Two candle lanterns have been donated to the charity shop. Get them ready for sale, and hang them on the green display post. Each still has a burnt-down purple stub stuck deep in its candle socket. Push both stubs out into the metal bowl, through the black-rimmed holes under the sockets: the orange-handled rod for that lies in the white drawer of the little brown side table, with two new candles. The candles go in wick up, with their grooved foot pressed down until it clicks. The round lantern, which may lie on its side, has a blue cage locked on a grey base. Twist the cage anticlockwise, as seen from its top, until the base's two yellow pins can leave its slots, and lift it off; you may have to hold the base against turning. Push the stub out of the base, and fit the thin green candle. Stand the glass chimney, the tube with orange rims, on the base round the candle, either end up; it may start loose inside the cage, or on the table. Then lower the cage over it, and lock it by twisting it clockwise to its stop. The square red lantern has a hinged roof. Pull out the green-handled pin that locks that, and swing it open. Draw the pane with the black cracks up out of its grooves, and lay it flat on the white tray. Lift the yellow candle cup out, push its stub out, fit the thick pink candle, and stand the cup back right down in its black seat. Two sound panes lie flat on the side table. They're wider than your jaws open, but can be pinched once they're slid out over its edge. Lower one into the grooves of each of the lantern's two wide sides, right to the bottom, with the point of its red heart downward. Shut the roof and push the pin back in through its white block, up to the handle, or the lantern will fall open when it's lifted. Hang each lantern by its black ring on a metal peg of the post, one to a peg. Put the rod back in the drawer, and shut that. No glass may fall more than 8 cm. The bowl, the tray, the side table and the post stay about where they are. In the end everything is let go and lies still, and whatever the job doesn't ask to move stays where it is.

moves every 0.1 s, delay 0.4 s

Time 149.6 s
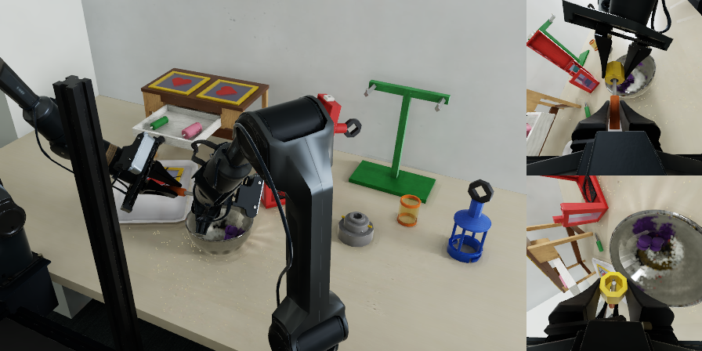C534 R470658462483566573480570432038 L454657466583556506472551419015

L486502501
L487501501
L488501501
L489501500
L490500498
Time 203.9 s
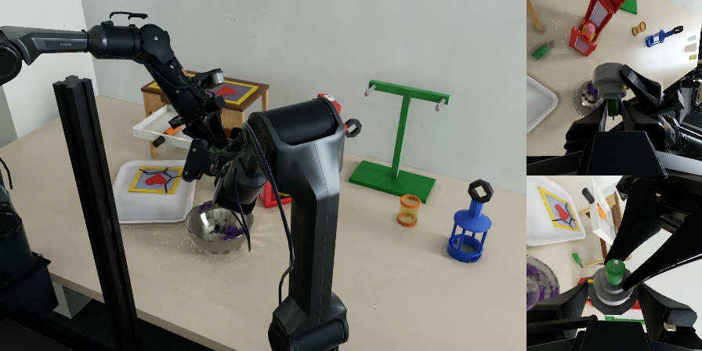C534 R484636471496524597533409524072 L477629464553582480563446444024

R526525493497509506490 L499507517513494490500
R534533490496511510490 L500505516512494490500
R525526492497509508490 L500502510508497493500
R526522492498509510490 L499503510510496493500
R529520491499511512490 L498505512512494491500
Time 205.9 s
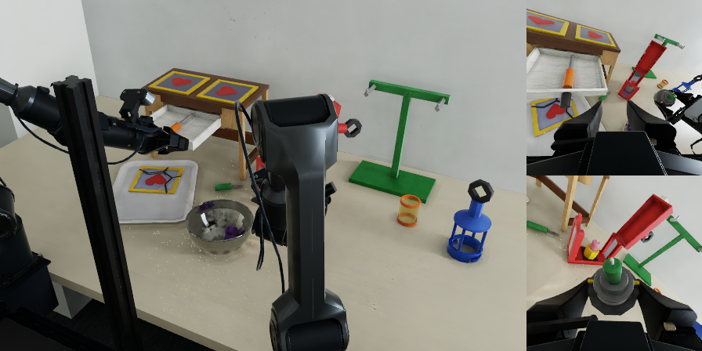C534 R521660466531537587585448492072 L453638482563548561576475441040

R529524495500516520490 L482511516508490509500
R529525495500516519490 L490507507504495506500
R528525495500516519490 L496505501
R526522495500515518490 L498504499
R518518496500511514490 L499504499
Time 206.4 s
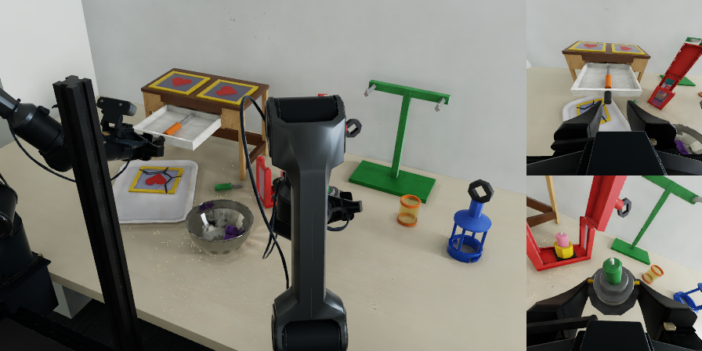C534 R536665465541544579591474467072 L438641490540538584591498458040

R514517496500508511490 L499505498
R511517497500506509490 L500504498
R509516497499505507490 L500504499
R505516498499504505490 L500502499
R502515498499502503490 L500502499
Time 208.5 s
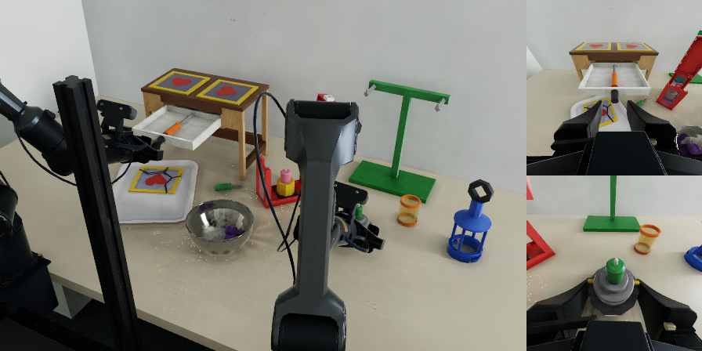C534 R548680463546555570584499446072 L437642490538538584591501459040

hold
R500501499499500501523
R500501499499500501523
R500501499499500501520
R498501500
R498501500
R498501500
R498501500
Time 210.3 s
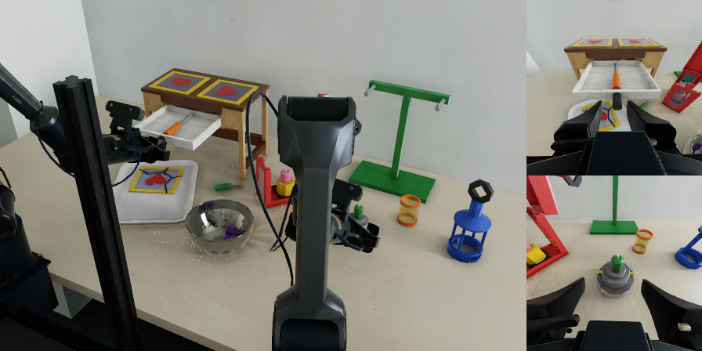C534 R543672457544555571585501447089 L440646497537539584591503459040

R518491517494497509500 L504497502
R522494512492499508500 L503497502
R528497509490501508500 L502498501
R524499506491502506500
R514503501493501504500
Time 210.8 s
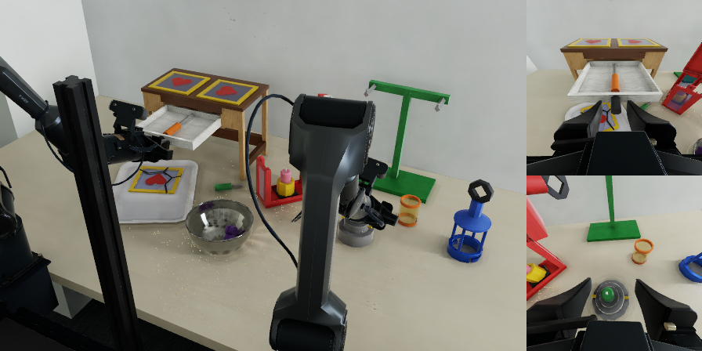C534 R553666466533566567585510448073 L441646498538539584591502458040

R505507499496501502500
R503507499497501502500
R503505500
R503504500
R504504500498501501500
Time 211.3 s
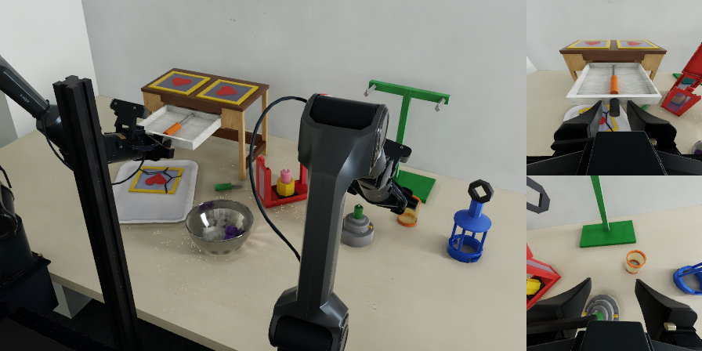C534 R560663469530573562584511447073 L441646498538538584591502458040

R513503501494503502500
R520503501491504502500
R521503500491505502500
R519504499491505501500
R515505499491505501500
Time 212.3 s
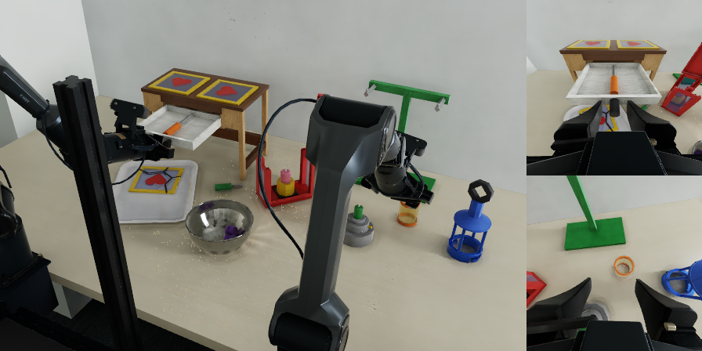C534 R569663470531581550580506440073 L441646498538538584591502458040

R509504499495504501500
R506505498496503500500
R503505498497502500500
R502505498
R501504499
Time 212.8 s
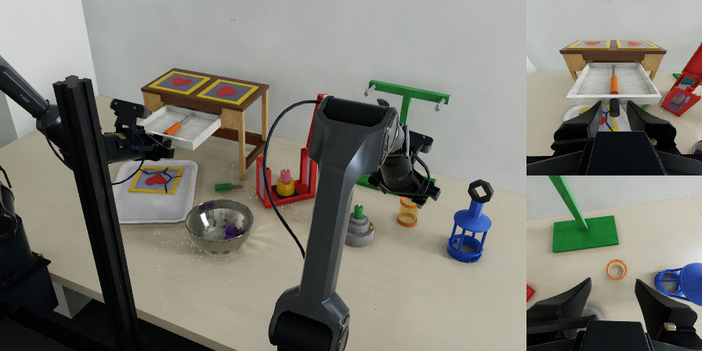C534 R573664471534584543577501437073 L441646498538538584591502458040

R500504500
R500504499
R500504499
R500502499
R500501500
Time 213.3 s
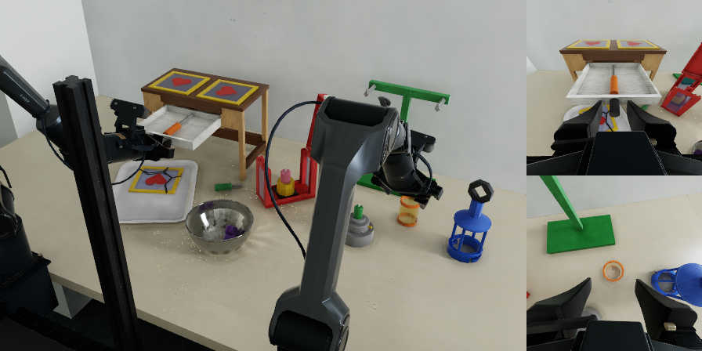C534 R574664471535585540576499435073 L441646498538538584591502458040

hold
hold
hold
hold
L500500500500500499468
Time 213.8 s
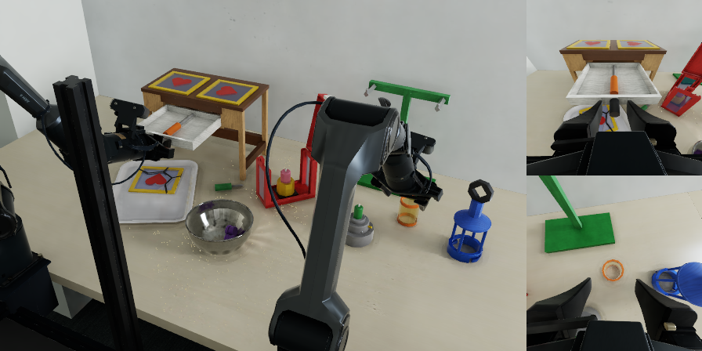C534 R574665470535585539576499435073 L441646498538538584591502458040

L500500500500500499468
L500500500500500499480
L500501500500500500493
L500500500500500500493
L500500500500500500493
R503508504 L506500513
R506515508 L512500526
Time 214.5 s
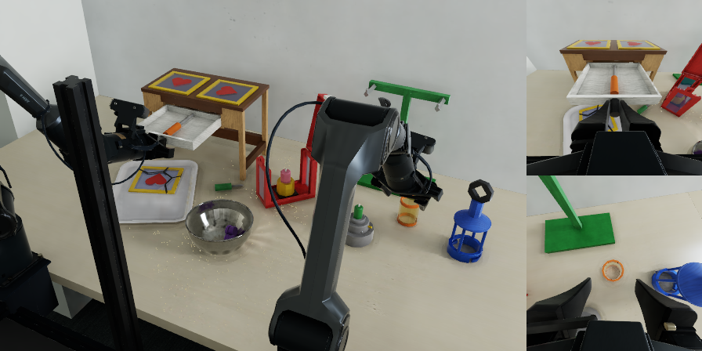C534 R574665470535585539576499435073 L441646498538538584591501458016

R508521511501499500500 L516499536
R510522513 L518499539
R511520514 L518499539
R511517514 L517499536
R509512512 L513499527
R506505508 L510499522
R504500505 L509500519
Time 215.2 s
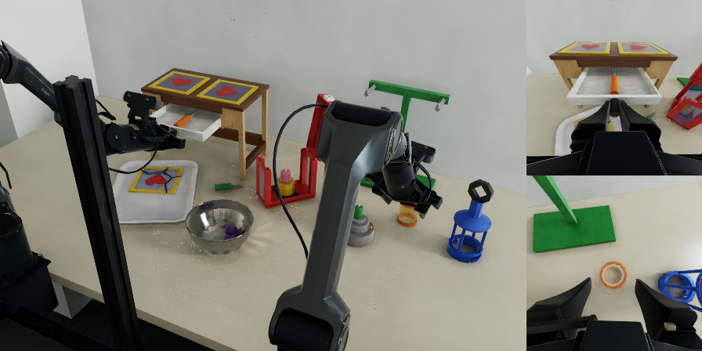C534 R576672473534586538576499435073 L447646509538538584591501459016

R503497504 L508500517
R502497504 L507499514
R502497503 L506500511
R502498502 L505500510
R501499501 L505500509
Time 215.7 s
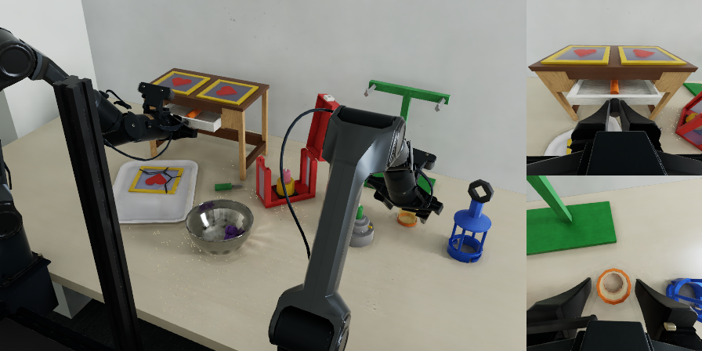C534 R578677475534586538576498435073 L451646520538538584591501459016

L505500509
L504500509
L504500507
L503500504
L502500502
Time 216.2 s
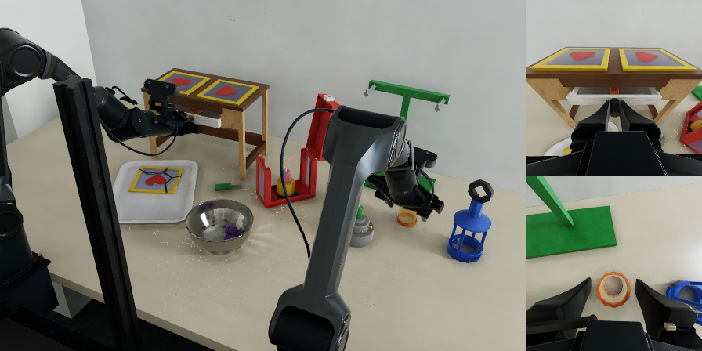C534 R579676476535585540576499436073 L454646525538538584591501459016

hold
hold
hold
hold
R500500500500500501464 L501500501500501501520
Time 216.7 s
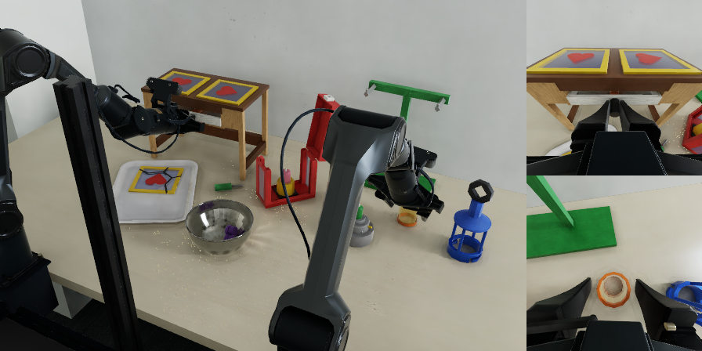C534 R579676476535585540577499436073 L454646526538538584591501459016

R500500500500500501464 L501500501500501501520
R500500500500500500478 L500500500501500501514
R500500500500500500493
R500500500500500500492 L498499500
R499500500500500500492 L498498500
L498498500
R499494500 L496494487500500499500
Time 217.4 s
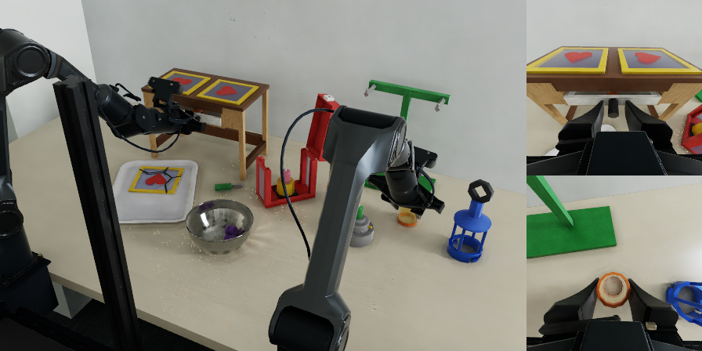C534 R579676476534585540577499436044 L455646527539540583591501458034

R500487500 L494490474
R500484500 L503486465499502497540
R500480500 L514484462500504496540
R501478501 L520484463499505496540
R501483501 L527488468499505496528
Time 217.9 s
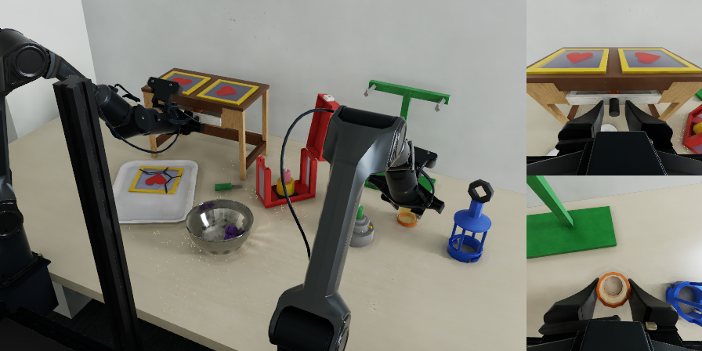C534 R579676476534585540577499436044 L454646525538539584591502458035

R501488501 L532491473499505496516
R501491501 L537492476499506496505
R501492501 L542495481500506496500
R501492501 L544499485499506497500
R501493501 L545502487499505497500
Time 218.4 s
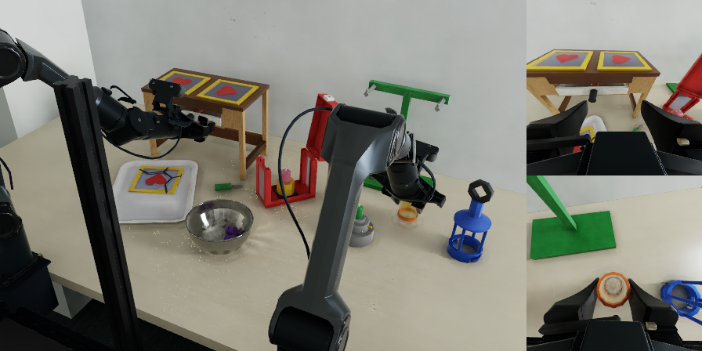C534 R579673476534585539577499436044 L461641511545539581588498453092

R501495501 L531501492499504498500
R500498500 L531502491499504498500
L535503490500505498500
L544504488500506498500
L532503490500505498500
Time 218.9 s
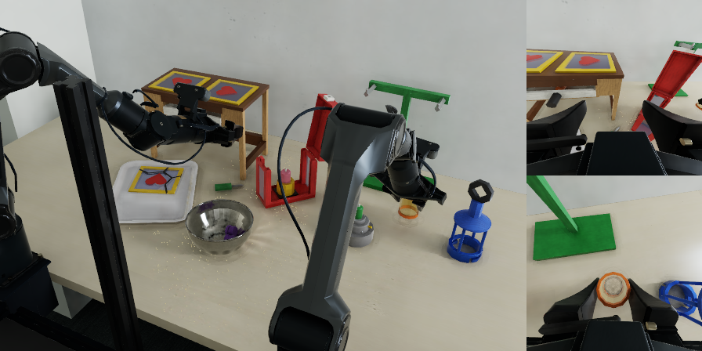C534 R579671476534585540577499436044 L479640504553537576583493445095

L532501488500505498500
L534501485499506498500
L542500481500508498500
L531501484499506499500
L530503480499506500500
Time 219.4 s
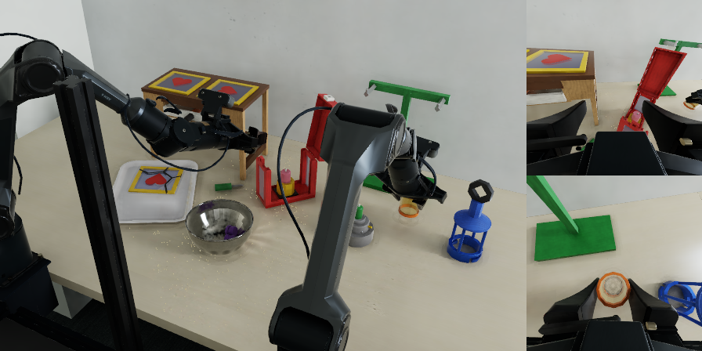C534 R579670476535585540577499436044 L490642502557536574580492441095

L532504476500507500500
L537505471500508500500
L528503477500506500500
L525507476500505500500
L526511474500505500500
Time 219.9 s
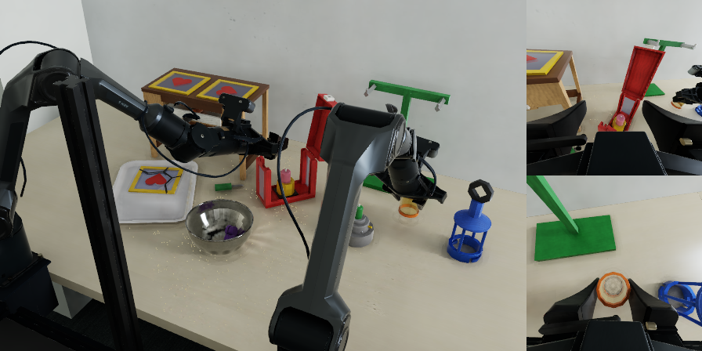C534 R579670476535585540577499436044 L503643496563534570576492436095

L530514469501505500500
L522509477501504500500
L519511477501503500500
L518514476501503500500
L520519472502503499500
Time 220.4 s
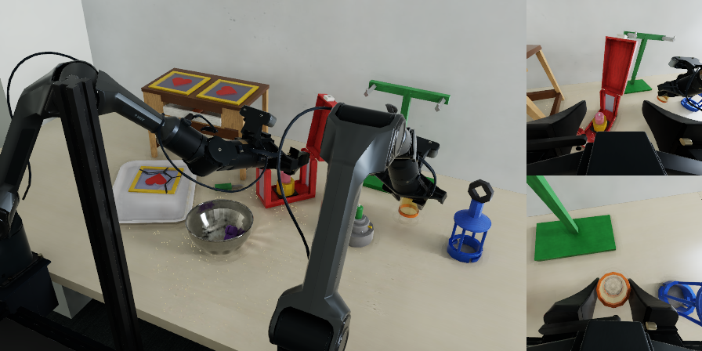C534 R579670476534585540577499436044 L514646487568533565571493430095

L515515476501503500500
L515516475501503499500
L515517474501503498500
L517521470501503498500
L513515476501503499500
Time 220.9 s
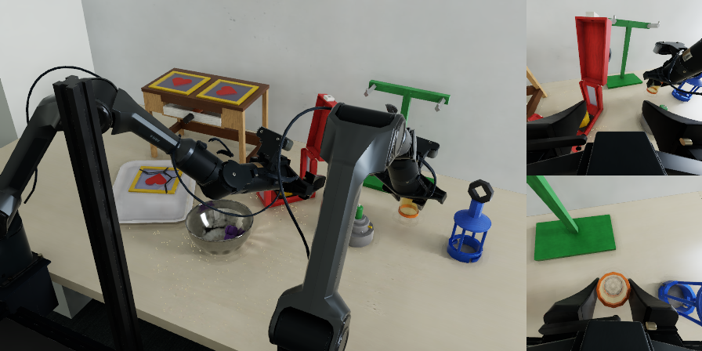C534 R579670476534585540577499436044 L522654477570533563567497426095

L514515475501504499500
L515516474501505498500
L516519472501505498500
L513516476500504498500
L512513478500504499500
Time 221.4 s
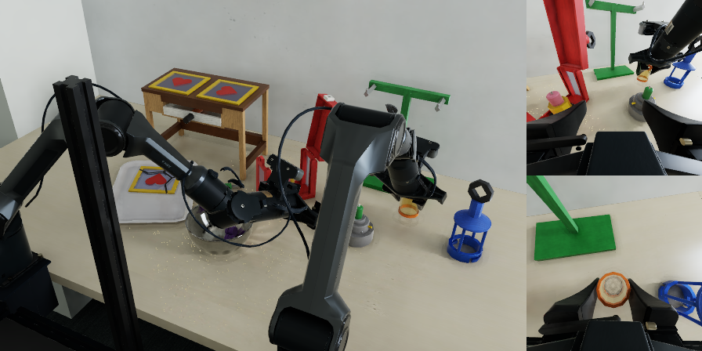C534 R579670476534585540577499436044 L526663467572533561565499424095

L511509482500503498500
L511508484500503498500
L509507485500503499500
L508505487500503499500
L507503488
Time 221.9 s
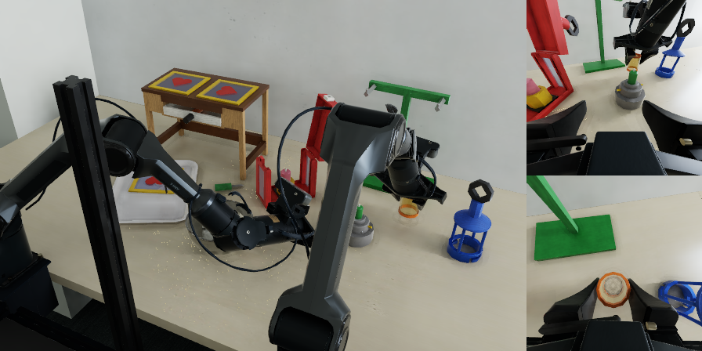C534 R579670476534585540577499436044 L531672459575533558561500421095

L507502489
L507502489500502498500
L506502490
L506502491500502499500
L505500492
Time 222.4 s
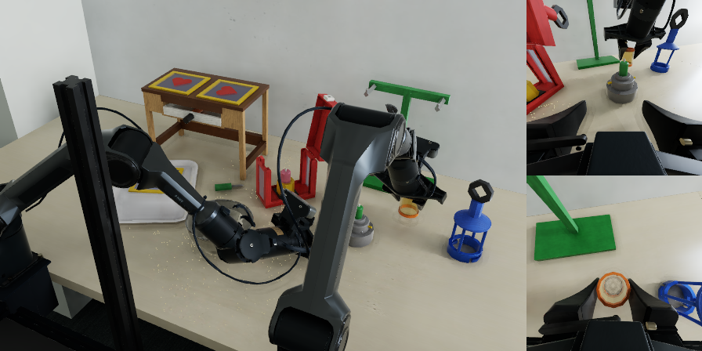C534 R579670476534585540577499436044 L533676455576533556559501419095

L504498494
L503497495
L503496496
L503496496
L503496496
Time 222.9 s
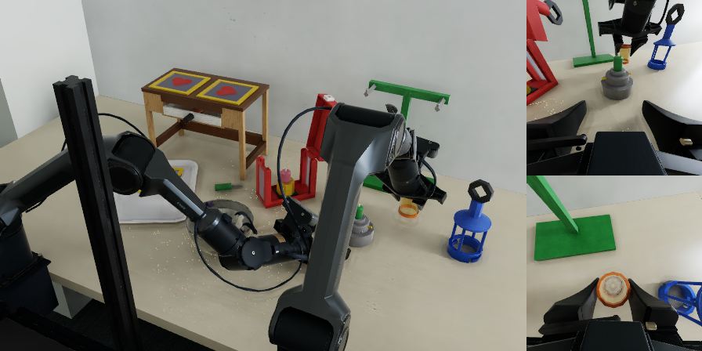C534 R579670476534585540577499436044 L534678453577532555558501419095

L503496496
L503497497
L502498498
hold
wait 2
R482486493500496500490
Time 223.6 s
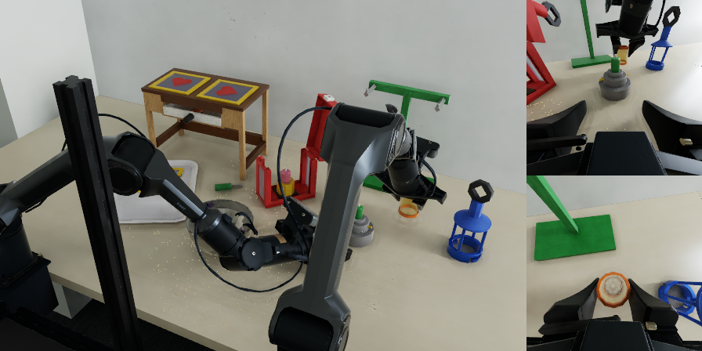C534 R579670476534585540577499436044 L535678452578532555557501418095

R464472486500492500490
R450462482500489500490
R443460481499487500490
R441463477499486500490
R441466474498486500490
R453477478498488500490
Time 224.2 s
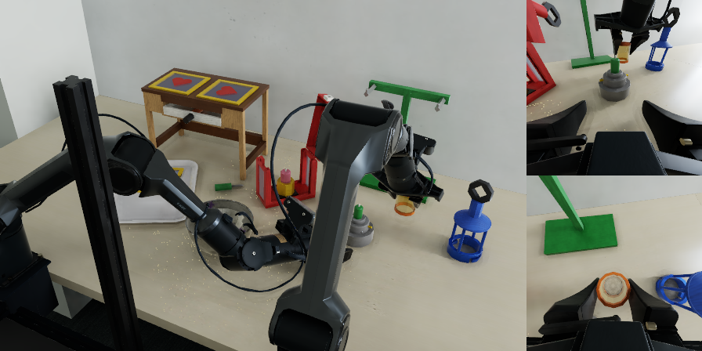C534 R573665473533585542579500438044 L535677452578531555557501418095

R465487483498491500490
R480499489498495500490
R488507493498497501490
R494516496
R496519499
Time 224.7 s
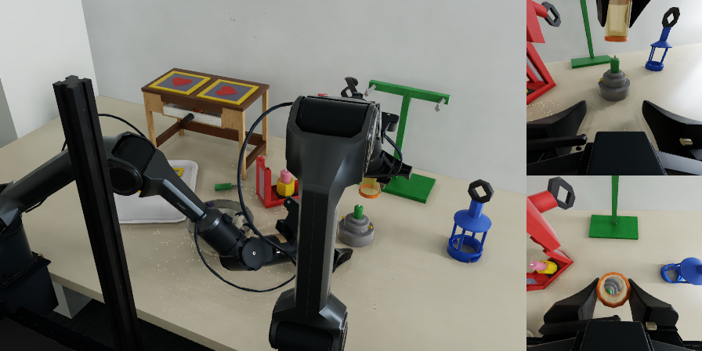C534 R552649465526584548588500453044 L535677452578532554557501418095

R498519502
R498515503
R499514503
R499514503
R499515503
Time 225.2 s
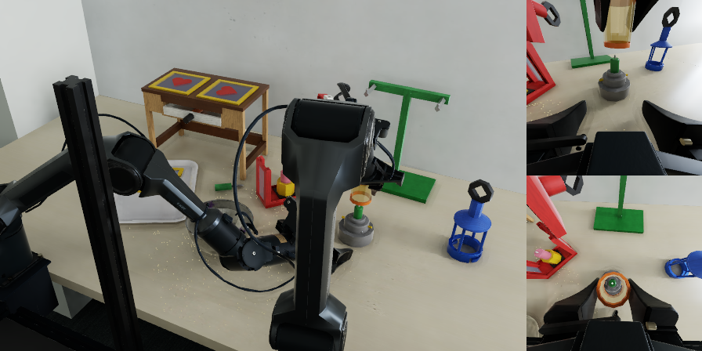C534 R548653462523585548590500456044 L535677452578532554557501418095

R499515502
R499514502
R499514502
R499512502
R499510502
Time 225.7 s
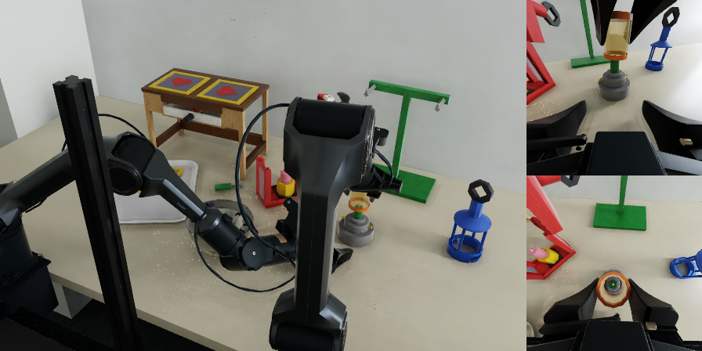C534 R548656462523585548590501455044 L535677452578532554557501418095

R499507502
R499506502
R499505502
R499505502
R499504502
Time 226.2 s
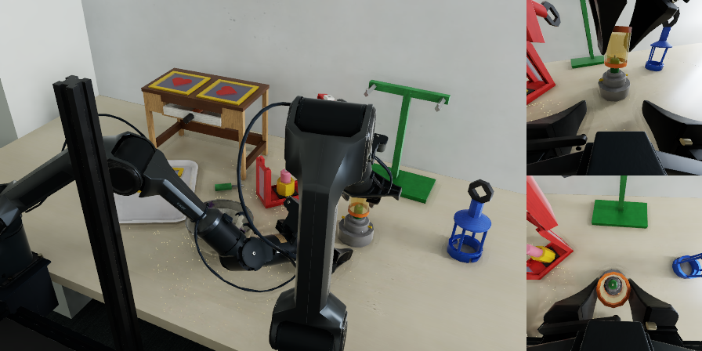C534 R548659462523585548589501455044 L535677452578532554557501418095

R500502501
hold
hold
hold
hold
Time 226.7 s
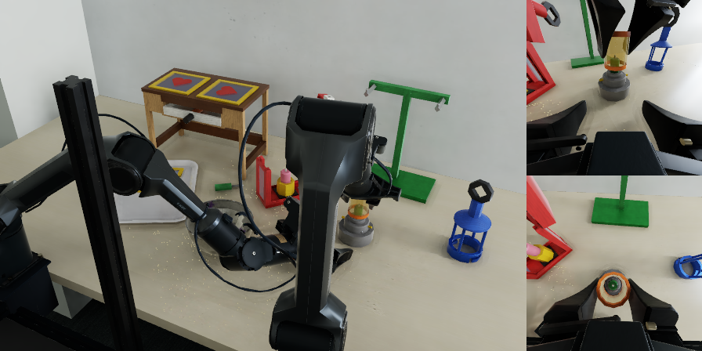C534 R548660462523585547590500456044 L535677452578532554557501418095

R500503501
R500506502499500499490
R500506501
R501504500
hold
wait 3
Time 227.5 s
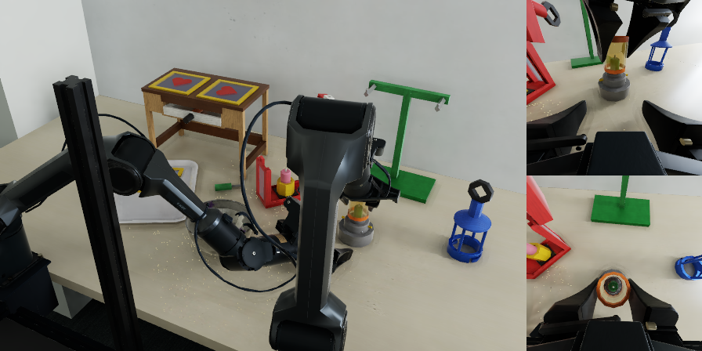C534 R548662463524585547590499457044 L535677452578532554557501418095

R500502500
R501503500
R501505499
R501505499
R500507499
R500509499
R500508499
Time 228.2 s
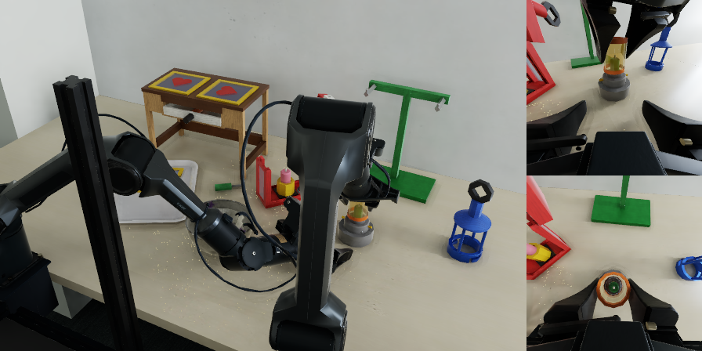C534 R548663463524585547590499457044 L535677452578532554557501418095

R500505499
R500503499
R500502499
R499502499
R499502499
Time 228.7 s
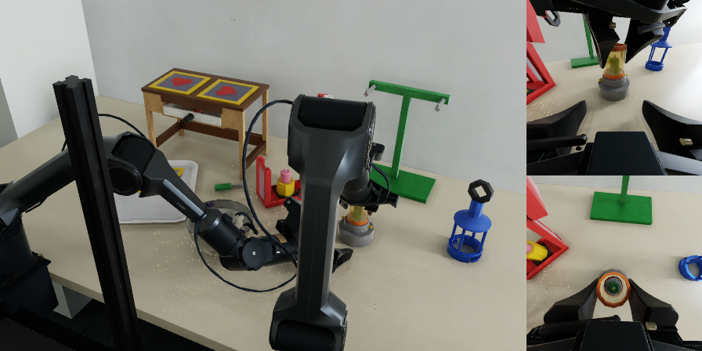C534 R548665463524585547590499456044 L535677452578532554557501418095

R500502499
R500502499
R500502499
R499502499
R500502498
R500501499
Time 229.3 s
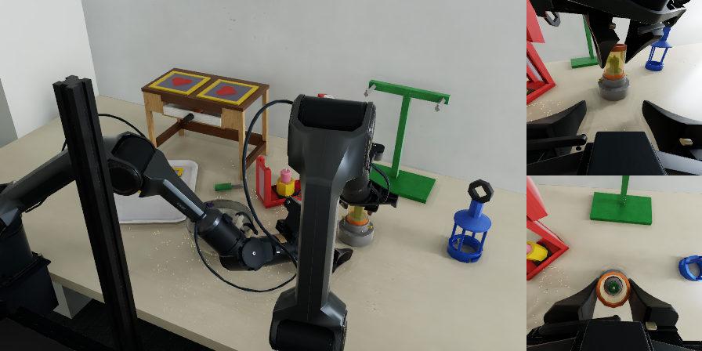C534 R548665463524585547590499456044 L535677452578532554557501418095

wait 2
R500501499500500501520
R500501499500500501520
R500501499500500500514
R501498500
R501497501
R501497501
R501497501
R497479492
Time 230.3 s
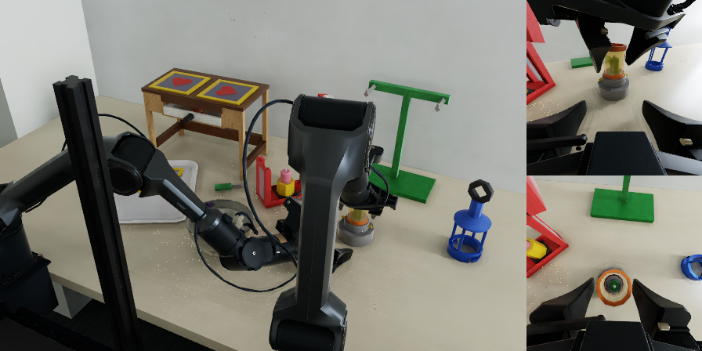C534 R547666462523585547590499457063 L535677452578532554557501418095

R492461482502500499500
R497457478505502499486
R503465478507503499486
R519480481508505497492
R532488483509506496500
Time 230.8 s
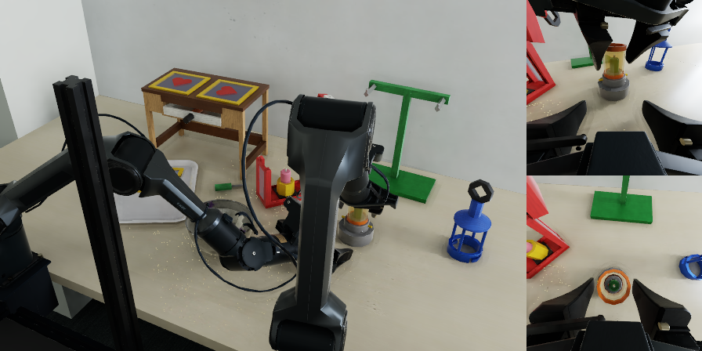C534 R547663462524585548590499456063 L535677452578532554557501418095

R529492490508505496500
R532493492508504494500
R535494493509505494500
R538495492510506493500
R540495491510507493500
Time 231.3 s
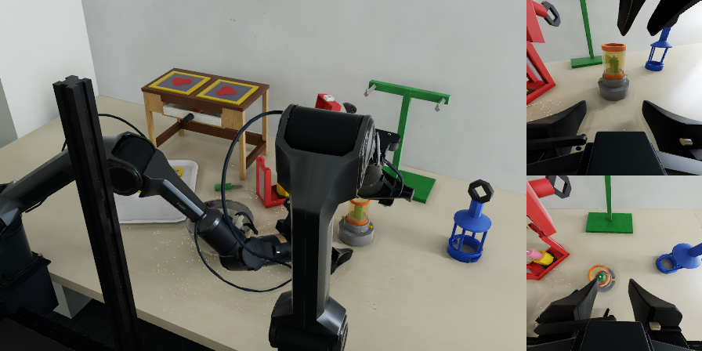C534 R553652454530578554587501451050 L535677452578532554557501418095

R541497491510508493500
R539499492508507493500
R540500491508507492500
R539500491508508492500
R537500491508508493500
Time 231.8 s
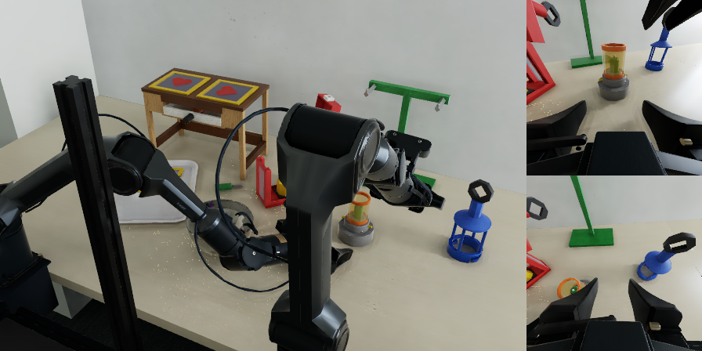C534 R570650450543567561582501442050 L535677452578532554557501418095

R526499493506506495500
R522499494505505495500
R519500495504504496500
R518501495504504496500
R516501495503504497500
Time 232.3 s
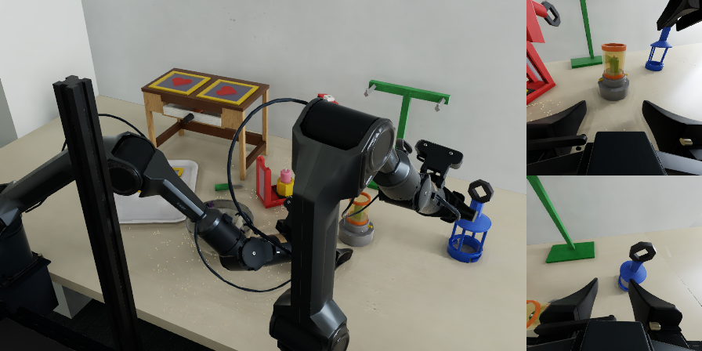C534 R584650447554556563576500435050 L535677452578532554557501418095

R513501496502503497500
R511501496502503498500
R510501497502503498500
R510500497502503498500
R510501497502503498500
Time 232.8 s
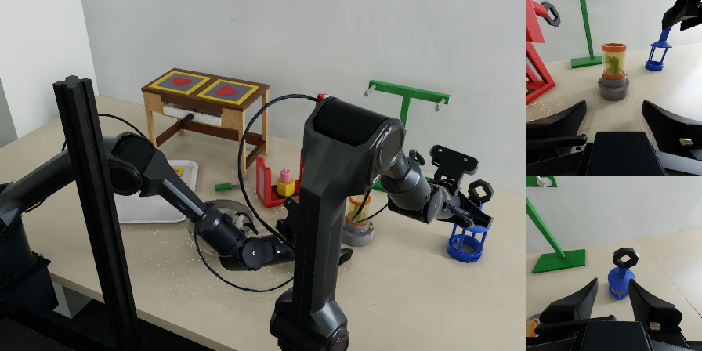C534 R591650445560550563572500431050 L535677452578532554557501418095

R509501497501502498500
R506500498
R503500499
hold
hold
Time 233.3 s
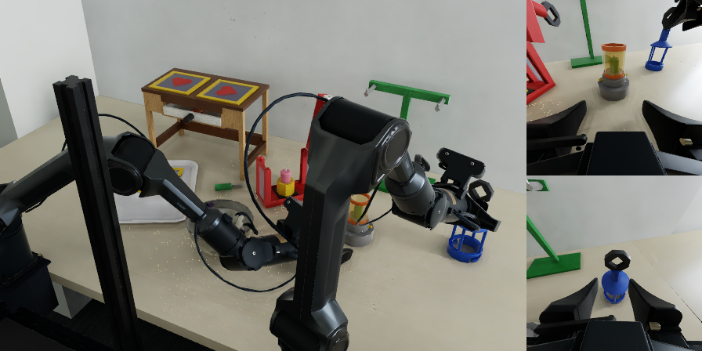C534 R595650444563547562570500429050 L535677452578532554557501418095

hold
R507504506
R511507511
R514507513
R510503510
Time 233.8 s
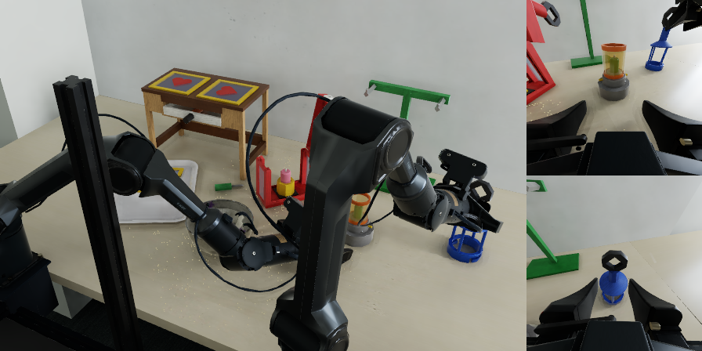C534 R596650444564546562570500428050 L535677452578532554557501418095

R508501509
R507501509
R507501509
R507501509
R507501509
